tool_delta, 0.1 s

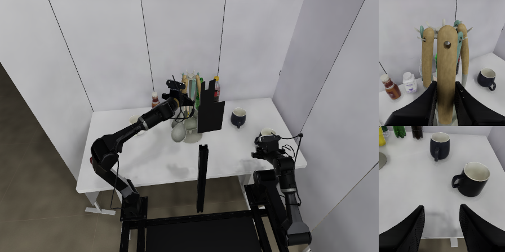R 339 858 694, -7 57 82, 99 -5 12, 43. L -27 664 849, 31 34 89, 94 3 -34, 21. Camera 1044, 0 71 70, 100 0 0

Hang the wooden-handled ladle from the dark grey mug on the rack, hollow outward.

R500500500500500500501 L498495510500500500479
